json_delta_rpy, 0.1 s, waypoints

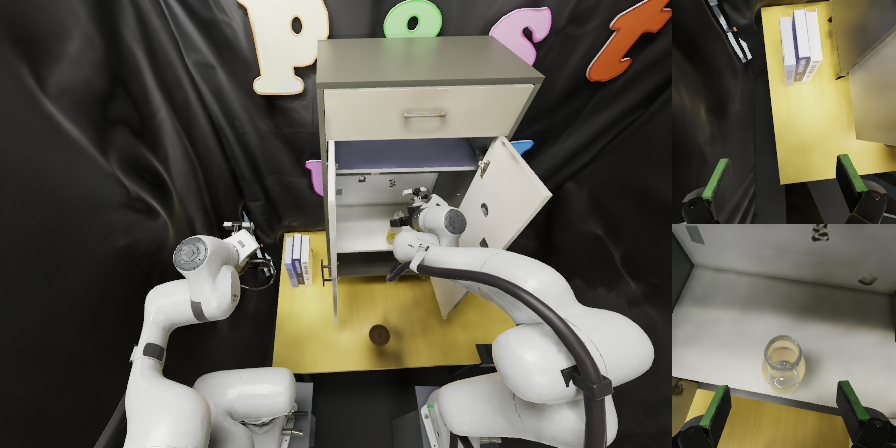R 598 -176 539, 65 18 -74, 28 -96 1, 91. L 344 355 601, 46 -1 -89, 0 -100 2, 91. Camera -92 64 1339, 64 3 -77, 3 -100 -1

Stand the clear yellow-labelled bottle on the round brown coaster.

{"right": {"position": {"x": 16.0, "y": 4.4, "z": -16.6}, "rotation": {"roll": 0.2, "pitch": 0.2, "yaw": 0.0}}}
